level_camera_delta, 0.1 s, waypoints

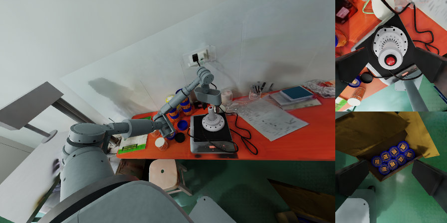R 482 943 -161, 30 91 29, 67 2 -74, 88. L 92 589 541, 7 100 6, 72 -1 -70, 87. Base. Head 50 54. Camera 798, -26 66 71, 93 36 0

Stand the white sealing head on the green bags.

R500500500500500500499 L500513503500500501501 B500500500 E499499
